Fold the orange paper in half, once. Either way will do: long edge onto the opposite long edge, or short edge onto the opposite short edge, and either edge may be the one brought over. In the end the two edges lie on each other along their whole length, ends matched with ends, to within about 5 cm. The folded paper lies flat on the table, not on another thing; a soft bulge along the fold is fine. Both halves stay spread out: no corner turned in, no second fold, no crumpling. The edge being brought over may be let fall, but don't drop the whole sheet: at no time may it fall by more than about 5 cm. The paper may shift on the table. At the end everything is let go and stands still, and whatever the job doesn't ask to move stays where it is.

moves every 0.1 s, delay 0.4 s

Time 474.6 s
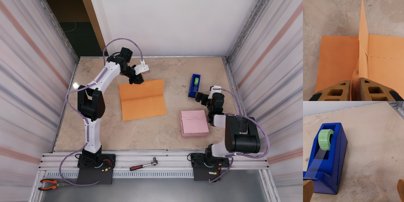C560 R583718386507543590598511487093 L485702402556582512523499403009

L499487508504499497492
L499487508504499497492
L499487508504499497492
L499487508504499497492
L499487508504499497492
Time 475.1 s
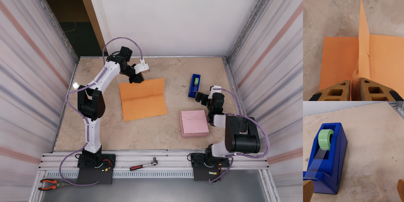C560 R583718386507543590598511487093 L485701403557581513523500403009

L499487508504499497492
L499488507504500497492
L500491504503500498492
L501493502
L501494502
L501494502
L501494502
L501494502
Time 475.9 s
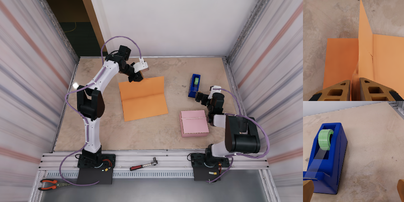C560 R583718386507543590598511487093 L484699405558580515524501403009

L501494502
L501494502
L501494502
L501495501
L501496501
L500497500
L500497500
L500497500
L500497500
L500497500
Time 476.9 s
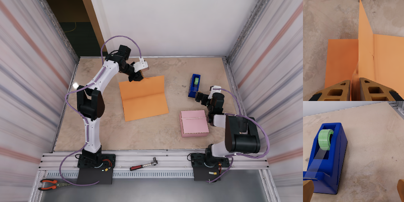C560 R583718386507543590598511487093 L485698405559579516524502403009

L500497500
L500497500
L500498500
L500498499
hold
L500498499501500500532
L500498499501500500532
L500499499500500500524
hold
L500499498
L500499498
L496493497502500501500
L492487495504500501500
